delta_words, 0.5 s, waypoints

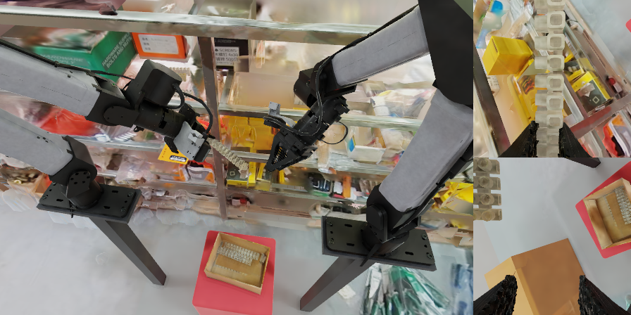R 91 494 367, -59 73 -33, 53 67 52, 45. L -68 481 438, 68 70 23, -52 68 -51, 16. Camera 1243, 0 78 62, 100 0 0

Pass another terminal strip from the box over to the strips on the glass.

R left 17 down 42 away 52 tipaway 33 ccw 13 tipright 10 open 1 L left 162 up 62 away 95 tipaway 16 ccw 32 tipright 8 close 16
